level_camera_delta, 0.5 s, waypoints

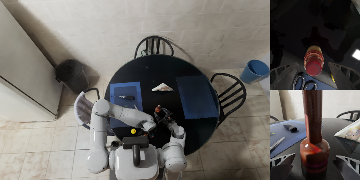R 180 1298 496, -53 23 81, 84 0 55, 69. L 60 1260 310, 0 100 0, -84 0 -54, 50. Camera 1356, -2 88 48, 100 2 0

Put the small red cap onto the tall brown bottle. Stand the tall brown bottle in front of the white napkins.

R494503509501500500463 L500502499499499500463
